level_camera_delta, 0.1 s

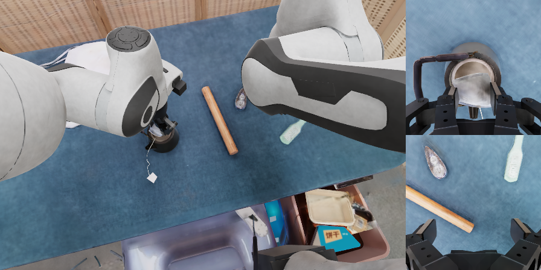R 158 544 315, 0 100 0, 80 0 -60, 85. L -117 651 295, -1 100 -2, 80 -1 -60, 34. Camera 747, 1 92 38, 100 -1 0

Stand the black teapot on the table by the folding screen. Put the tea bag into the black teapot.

R500500500500500500499 L501505504502500499466
